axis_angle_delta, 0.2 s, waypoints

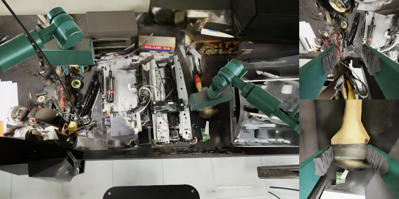R 475 -222 39, 9 0 -100, 24 -97 2, 62. L 533 256 279, -5 5 -100, -1 -100 -5, 44. Camera 33 14 1331, 34 -1 -94, -3 -100 0

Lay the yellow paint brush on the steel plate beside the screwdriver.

right position: 0.1 -0.1 5.1; rotation: -0.06 -0.99 -0.15 0.4; gripper: 5.7
left position: 0.0 0.1 -0.3; rotation: 0.56 -0.01 -0.83 0.5; gripper: 4.4
